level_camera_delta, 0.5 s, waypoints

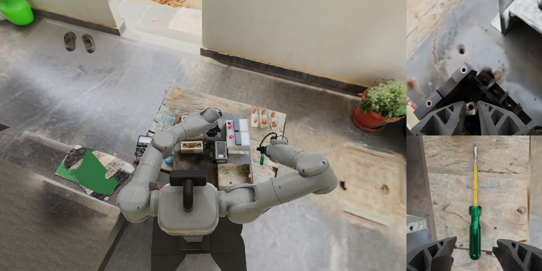R 386 1249 537, 8 92 39, 98 0 -21, 40. L 81 1312 746, 13 93 34, 68 17 -72, 10. Camera 1382, 1 89 46, 100 -2 0

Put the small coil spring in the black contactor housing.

R500500500500499499499 L501500500500500500512
